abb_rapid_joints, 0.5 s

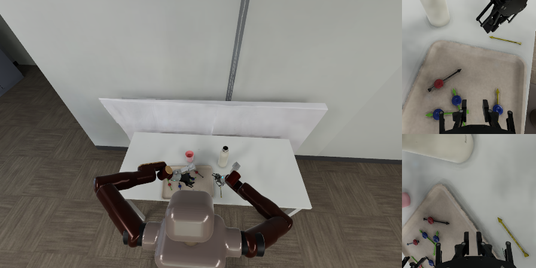R joints 41 48 -52 -113 141 0 -70, 421 -122 76, 37 28 -89, -52 -73 -45, 13. L joints -93 51 118 -106 -72 23 -12, 402 54 75, 21 -61 -77, -94 -33 0, 28. Camera -118 -35 1232, 63 4 -77, 7 -100 1
T_ROB_R: MoveAbsJ [40.5,47.7,-52.4,-112.8,141.3,-0.2,-69.8], vmax, fine, tool0;
T_ROB_R: g_MoveTo 12.9;
T_ROB_L: MoveAbsJ [-93.1,50.6,118.3,-106.4,-72.1,23.0,-11.6], vmax, fine, tool0;
T_ROB_L: g_MoveTo 28.2;

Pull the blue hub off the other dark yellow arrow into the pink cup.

T_ROB_R: MoveAbsJ [38.1,45.2,-51.3,-115.6,138.8,-14.4,-71.3], vmax, fine, tool0;
T_ROB_R: g_MoveTo 12.2;
T_ROB_L: MoveAbsJ [-90.0,53.5,121.0,-111.0,-66.6,16.7,-11.1], vmax, fine, tool0;
T_ROB_L: g_MoveTo 27.3;
